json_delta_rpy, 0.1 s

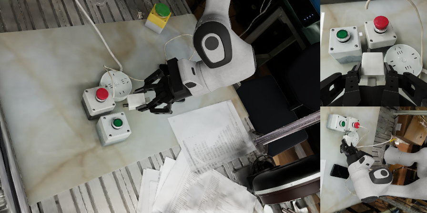R 568 -51 87, -17 -62 -76, -98 21 5, 39. Camera 810 -407 749, -26 51 -82, 40 83 39

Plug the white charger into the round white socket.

{"arm": {"position": {"x": -6.1, "y": 0.2, "z": 6.3}, "rotation": {"roll": 4.4, "pitch": -0.6, "yaw": 0.7}, "grip": 0.00}}
